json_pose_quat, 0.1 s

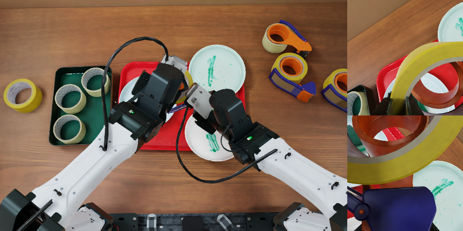R 329 -30 143, 69 37 -62, 68 -63 37, 39. L 366 84 215, 78 -2 -63, -34 -86 -39, 11. Camera 27 36 890, 33 1 -94, 0 -100 -2
{"right": {"position": [0.329, -0.030, 0.143], "rotation": [0.001, 0.792, 0.429, 0.434], "gripper": 0.039}, "left": {"position": [0.366, 0.084, 0.215], "rotation": [0.106, -0.869, 0.244, -0.418], "gripper": 0.011}}

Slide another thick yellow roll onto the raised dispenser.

{"right": {"position": [0.329, -0.030, 0.142], "gripper": 0.000}, "left": {"position": [0.372, 0.088, 0.215], "rotation": [0.108, -0.869, 0.246, -0.415], "gripper": 0.000}}
